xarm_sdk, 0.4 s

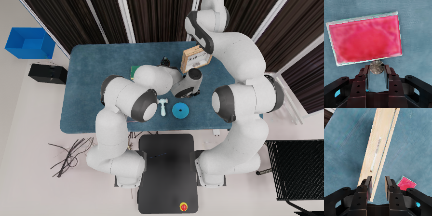R 663 -178 291, 1 0 -100, -79 -62 0, 21. L 429 -136 45, 4 -4 -100, -2 -100 4, 23. Camera -6 39 1136, 30 1 -95, 0 -100 -1
right.set_servo_cartesian([662.7, -177.9, 290.7, -179.8, -0.3, -52.0])
right.set_gripper_position(211)
left.set_servo_cartesian([429.0, -136.1, 45.0, 177.6, -2.2, -0.9])
left.set_gripper_position(226)

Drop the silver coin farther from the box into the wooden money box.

right.set_servo_cartesian([640.7, -183.9, 295.0, -173.4, 1.8, -46.4])
left.set_servo_cartesian([430.2, -96.5, 106.0, 171.4, -9.2, -19.6])
left.set_gripper_position(1)
